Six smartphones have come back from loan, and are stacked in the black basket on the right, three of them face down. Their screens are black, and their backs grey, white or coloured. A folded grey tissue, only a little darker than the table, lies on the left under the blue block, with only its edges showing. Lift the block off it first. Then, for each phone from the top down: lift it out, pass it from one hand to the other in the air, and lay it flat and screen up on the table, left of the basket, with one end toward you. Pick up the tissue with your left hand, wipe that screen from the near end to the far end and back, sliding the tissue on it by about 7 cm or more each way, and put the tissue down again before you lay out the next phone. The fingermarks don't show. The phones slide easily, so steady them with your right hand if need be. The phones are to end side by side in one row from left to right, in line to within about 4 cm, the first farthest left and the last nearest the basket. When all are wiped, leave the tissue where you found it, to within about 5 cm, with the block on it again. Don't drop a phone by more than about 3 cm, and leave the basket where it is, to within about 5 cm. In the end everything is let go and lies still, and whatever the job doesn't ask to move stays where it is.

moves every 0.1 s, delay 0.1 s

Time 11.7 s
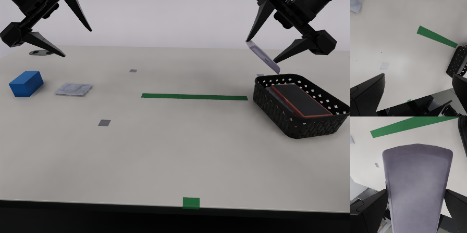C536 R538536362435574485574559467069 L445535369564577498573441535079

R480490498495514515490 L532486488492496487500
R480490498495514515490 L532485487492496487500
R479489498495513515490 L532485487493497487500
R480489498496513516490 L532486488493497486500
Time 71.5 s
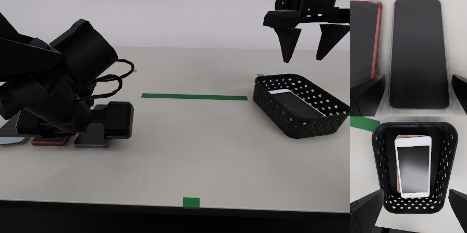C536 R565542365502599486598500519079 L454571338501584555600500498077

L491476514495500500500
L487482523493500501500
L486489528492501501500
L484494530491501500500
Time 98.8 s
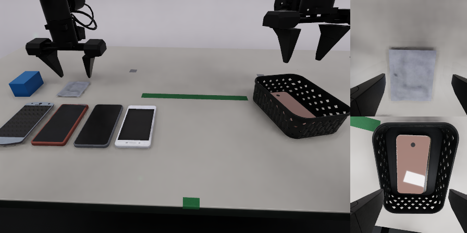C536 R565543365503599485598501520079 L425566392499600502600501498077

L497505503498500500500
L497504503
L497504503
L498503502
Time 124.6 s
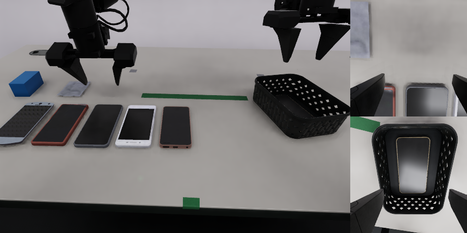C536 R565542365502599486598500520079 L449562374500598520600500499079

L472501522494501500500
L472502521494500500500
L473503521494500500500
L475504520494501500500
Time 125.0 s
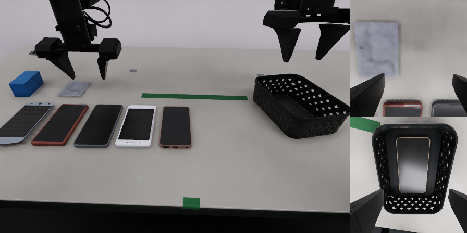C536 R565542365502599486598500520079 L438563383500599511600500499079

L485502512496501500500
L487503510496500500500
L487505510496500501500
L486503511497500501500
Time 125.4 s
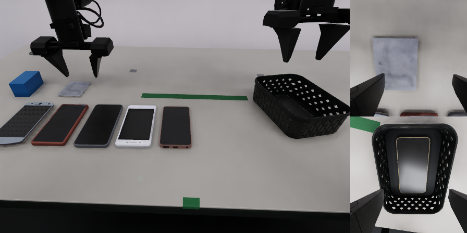C536 R565542365502599486598500520079 L431564389500600505600500498079

L489503508497500500500
L495502504
L495504503
L496505503
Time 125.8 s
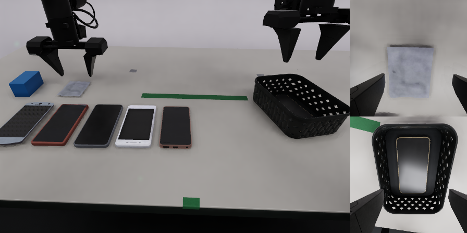C536 R565542365502599486598500520079 L427565392499600502600501498079

L496505503499501500500
L496504503
L497505502498500500500
L496505502
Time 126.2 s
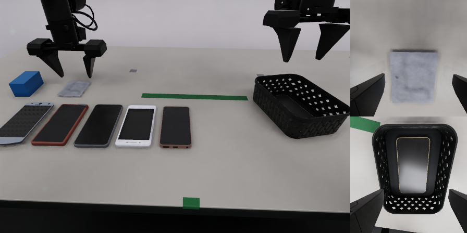C536 R565542365502599486598500520079 L425567393499600501600501498079

L496504502
L498503502
hold
hold
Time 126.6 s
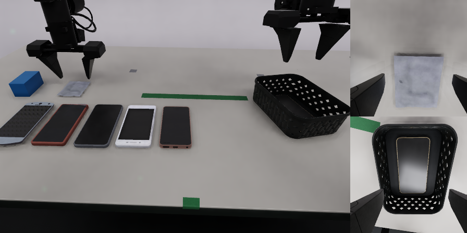C536 R565542365502599486598500520079 L424568394499600501600501498079

hold
hold
R500504499 L500506499
R501508500 L501509499
R500516500 L501512499499501500500
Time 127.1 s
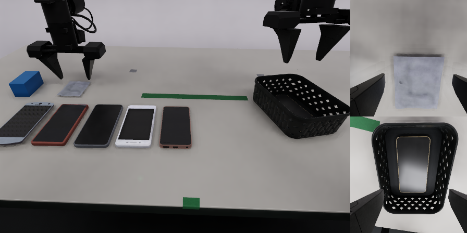C536 R565543365502599486598500520079 L424569394499600500600501498079

R499521501 L501512500
R500529500 L501510500
R500532501 L500506500
R500531500 L500503500
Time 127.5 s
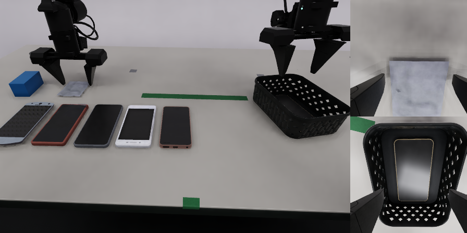C536 R565552365502599486598500520079 L424573394499600500600501497079

R500528500
R500523500 L500501500500500500479
R500519500 L500501499500500500479
R500513500 L500500500500500500486
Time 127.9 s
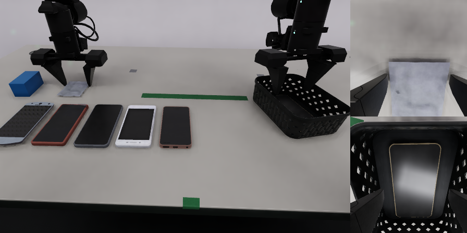C536 R565562365502599486598500520079 L424574394499600500600501497068

R500509500 L500500500500500500495
R500505501 L500493500
R500502500 L500486499
L508480495500500500506
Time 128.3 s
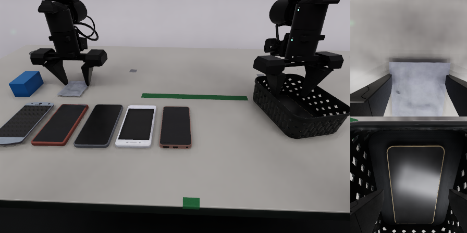C536 R565565365502599486598500520079 L424572394499600500600501497063

L515478490
L523484484
L527490482501500500500
L529495480
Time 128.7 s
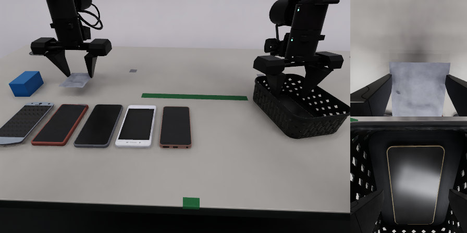C536 R565565365502599486598500520079 L431565389499600500600501497063

L529496481502500500500
L529497481
L529498481
L529499481501499500500
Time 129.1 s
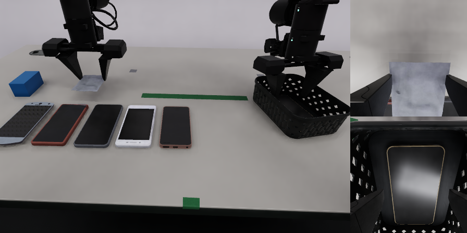C536 R565566365502599486598500520079 L443563382499600502600501496063

L529499481
L529499481
L529499481501500500500
L529500481
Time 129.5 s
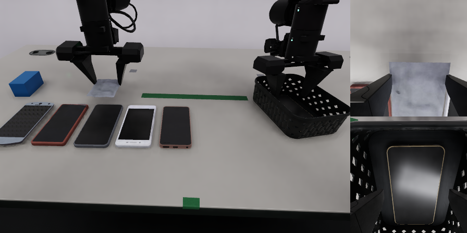C536 R565566365502599486598500520079 L454563374499600503600501497063

L529500481502500499500
L529499481
L529499481
L528500481
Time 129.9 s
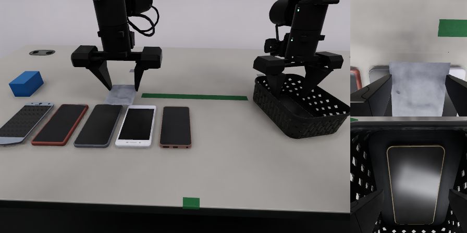C536 R565566365502599486598500520079 L466562366500600505600500497063

L528500481501499500500
L529500480
L529500481502500500500
L529500482
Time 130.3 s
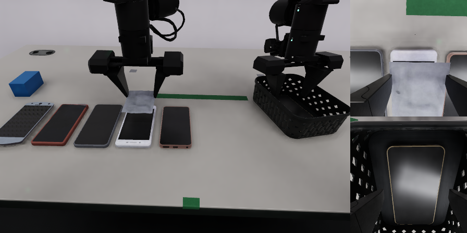C536 R565566365502599486598500520079 L478562359500600506600500497063

L527501482
L517501489
L514502491501499500500
L514502491
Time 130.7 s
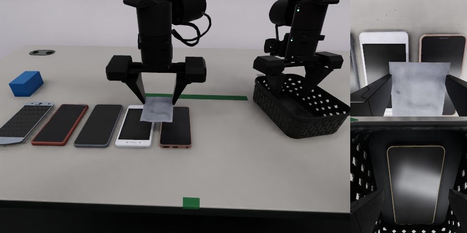C536 R565566365502599486598500520079 L487563353500600507600500497063

L516502490
L513501492
L506501496
L505502498
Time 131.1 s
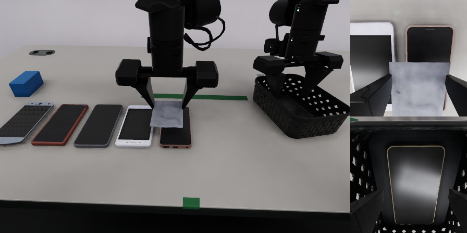C536 R565566365502599486598500520079 L492563349500600508600500497063

L505503497
L505503496
L505503497
L505503498501500500500
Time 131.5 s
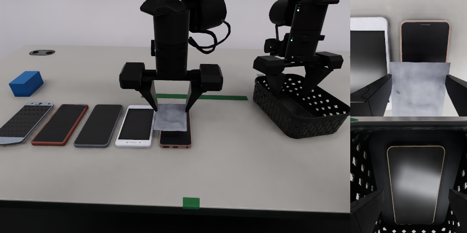C536 R565566365502599486598500520079 L494564348500600508600501498063

L505502498
L505502498
L503502499
hold
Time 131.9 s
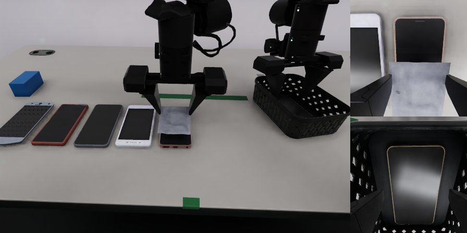C536 R565566365502599486598500520079 L496566347500600508600501497063

hold
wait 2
L500503496
L501505492500499500500
L501509491
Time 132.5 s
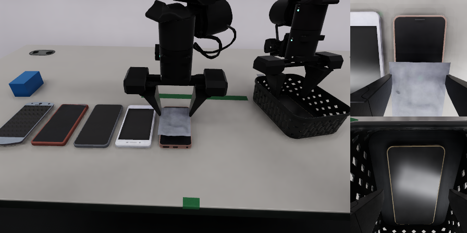C536 R565566365502599486598500520079 L496567346499600508600501498063

L501512493
L500510497
L500507499
L500503503
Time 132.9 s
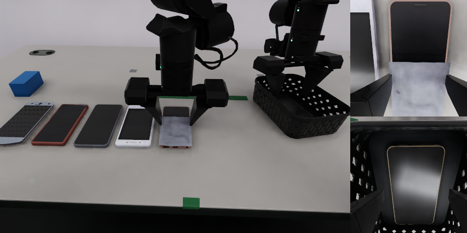C536 R565566365502599486598500520079 L496570344499600508600501498063

L500501507501499500500
L501500515503500499500
L501500521504500499500
L501500527506500500500
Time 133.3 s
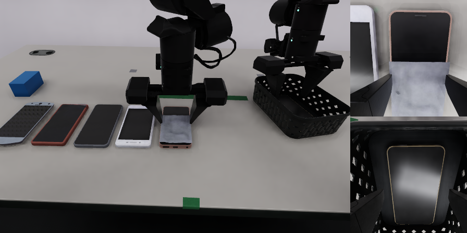C536 R565566365502599486598500520079 L496571348500599511600500499062

L501498531506500500500
L501498532507500500500
L500499532506500500500
L500499529506500500500
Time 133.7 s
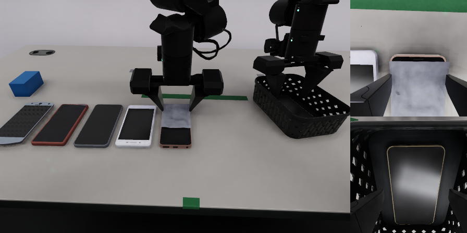C536 R565566365502599486598500520079 L496571360500598519600500499063

L501499525505500500500
L500500518504500500500
L501499512
L501501500501500500500
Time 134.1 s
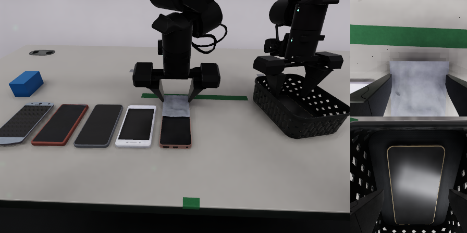C536 R565566365502599486598500520079 L496571368500597525600500499063

L500500494502500500500
L499501482503500500500
L500500475505500500500
L500501469506500500500
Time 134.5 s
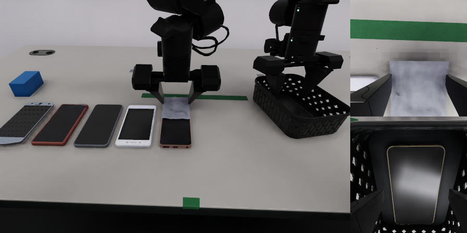C536 R565566365502599486598500520079 L496571364500596528600500499063

L500501467506500500500
L499501467506499500500
L499500468506500500500
L500499473505500500500
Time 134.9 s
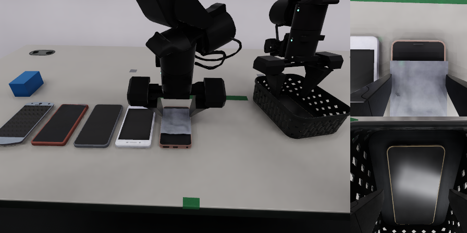C536 R565566365502599486598500520079 L496571352500593536600500499063

L500500477504500500500
L500500485503500500500
L500500490
L498490497
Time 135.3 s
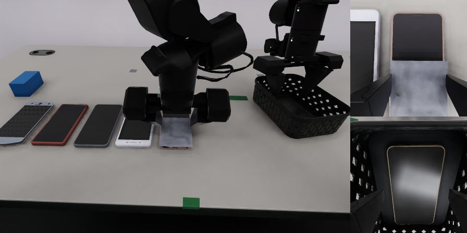C536 R565566365502599486598500520079 L496571343500591541600501499063

L496481501
L494480504
L492483505
L495492503
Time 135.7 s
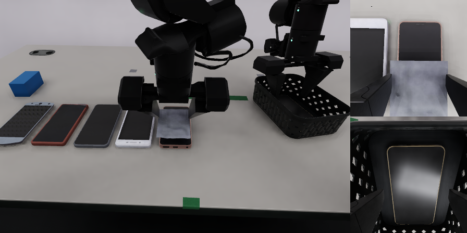C536 R565566365502599486598500520079 L495564344500591542600500499063

L498497501
hold
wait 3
L493500505
L485500511
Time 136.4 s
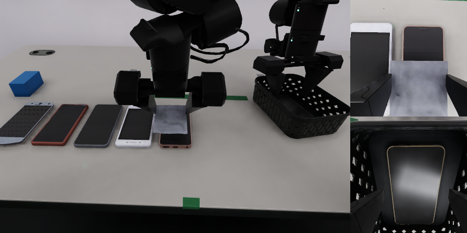C536 R565566365502599486598500520079 L493563345500591542600500499063

L476500518
L472501520499500500500
L469501521
L469500521498501500500
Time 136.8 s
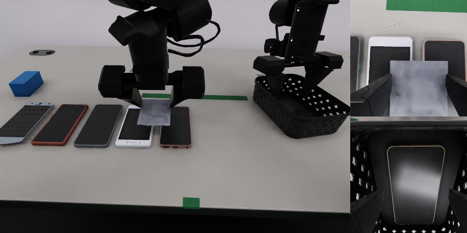C536 R565566365502599486598500520079 L484563352500591541600500499063

L470500521
L471500521
L470500521499500501500
L470500521
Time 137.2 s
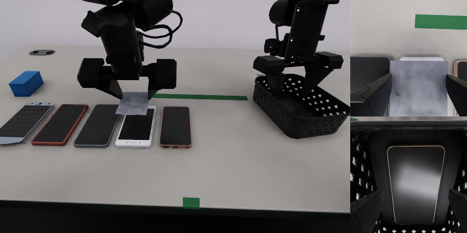C536 R565566365502599486598500520079 L472563360500592539600500499063

L470500522498500500500
L470500522
L471500522
L470500521499501500500
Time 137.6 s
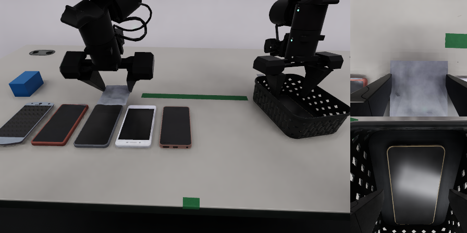C536 R565566365502599486598500520079 L460563368500593537600500499063

L470500522
L470500522498500501500
L470501521
L470502521
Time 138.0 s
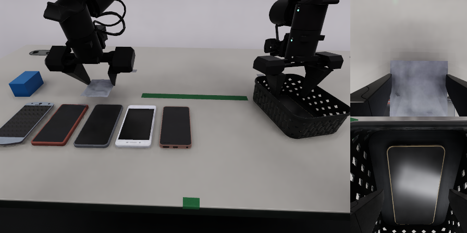C536 R565566365502599486598500520079 L447563377500594535600500498063

L470503521499501500500
L471503522
L470504522498500500500
L470506521
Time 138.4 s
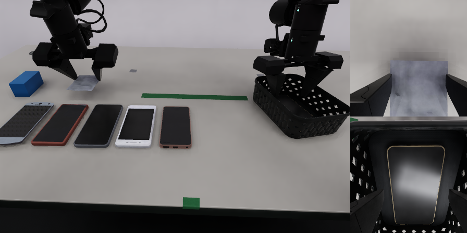C536 R565566365502599486598500520079 L436565386501594533600500498063

R500505500 L473508520
R500511501500499500500 L476512517499501500500
R500514500 L484515511
R500514500 L492516507
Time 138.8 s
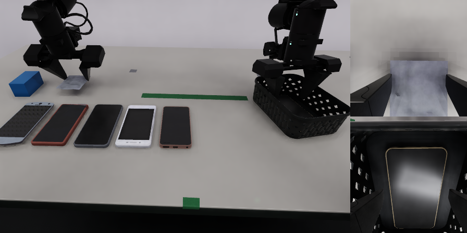C536 R565568365502599486598500520079 L425569393500595531600500497063

R500511500 L498513503
R500507500 L499509501
R500503500 L500504501500500500517
L500502500500500500517
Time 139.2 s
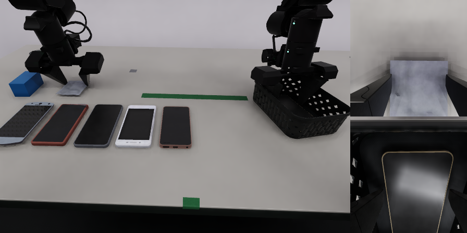C536 R565572365502599486598501520079 L424573394501595531600500497065

R500501500500500500479 L500501500500500500512
R500501500500500500479
R500501499500499500487 L501492500
R500501500500500500490 L500485500
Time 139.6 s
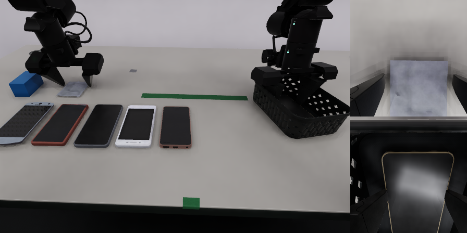C536 R565572365502599486598501520069 L424573393501595531600500497078

R500492500500500499490 L508477495501503500500
R501484499500500499490 L516473490501506499500
R500472500 L522475486502508499500
R500465500 L525477485502510499500
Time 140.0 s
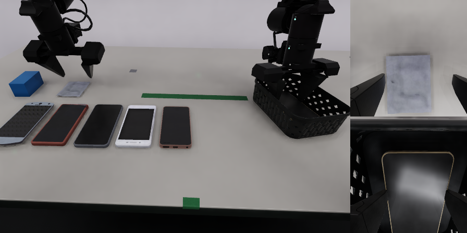C536 R565568365503599486598500521069 L428564391503595532600500492078

R499462500 L526480483502510499500
R499463500 L526480483502511498500
R491467499500506501490 L527482482502511498500
R482470497500512501490 L527482483502511499500
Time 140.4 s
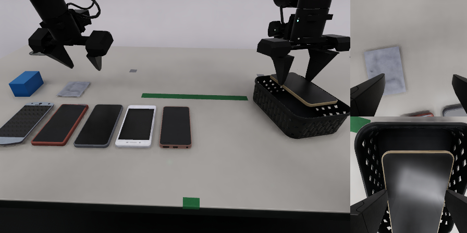C536 R565554365503599486598500520069 L438556385510593534597498478078

R474479496500518501490 L527484482502511499500
R470485496501520501490 L528483483503511498500
R469490496500521500490 L528484482503511498500
R469491496500521501490 L528484482503511499500
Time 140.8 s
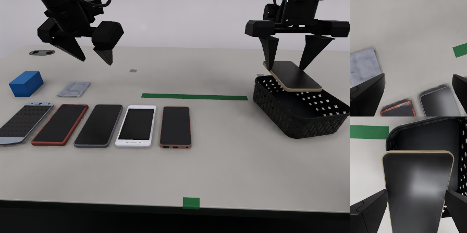C536 R555547363500599485600500496069 L449549378517592535593497463078

R469492497500521501490 L529486481502512499500
R469494497500521501490 L530486481502512499500
R469495497500521501490 L529486481503511498500
R469495496500521501490 L529488481503511498500
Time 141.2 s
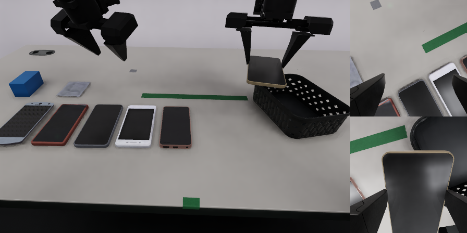C536 R542544362496599486595500467069 L461543371524590535586497448078

R469495496500521501490 L529488482503512498500
R469495497501521501490 L529489482502512499500
R468495496500520501490 L530489480502512499500
R469494496500521501490 L530490480503512498500
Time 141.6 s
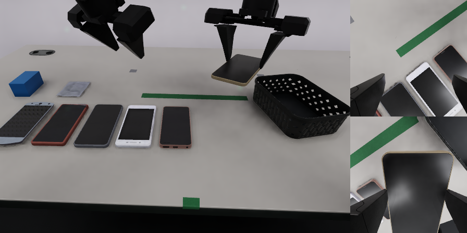C536 R530543361492599488581500442069 L473538364532589534576497435078

R469494496500521501490 L531490481503512498500
R469495497500520501490 L529492482503512499500
R481496499500512501490 L518494489502508499500
R486497499500509501490 L514496491501506499500
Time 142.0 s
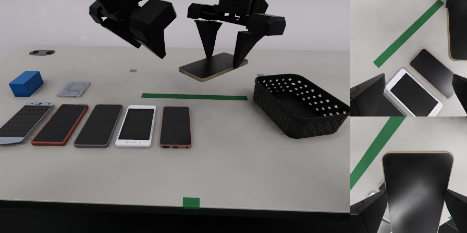C536 R518541360489599491562499422069 L484535357539587531564498423078

R488497499501509500490 L516496490501506499500
R486497499501509500490 L517496489502507499500
R490497499500506500490 L513498492501505499500
R495498501500503501490 L510498494501504500500
